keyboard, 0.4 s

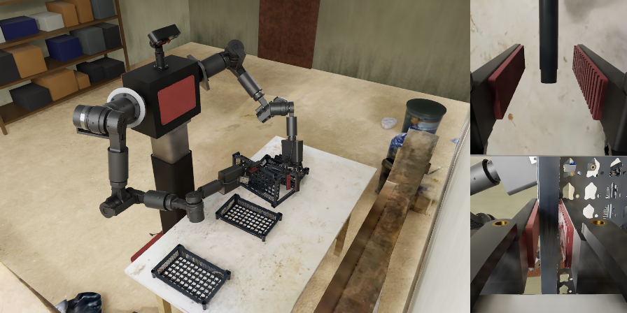R 98 912 1264, 70 12 71, -8 99 -8, 15. L 261 1043 1274, 4 91 -42, -67 34 66, 43. Camera 1165, 0 56 83, 100 0 0

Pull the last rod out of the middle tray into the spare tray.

R> x15 L> a12 f7 s14
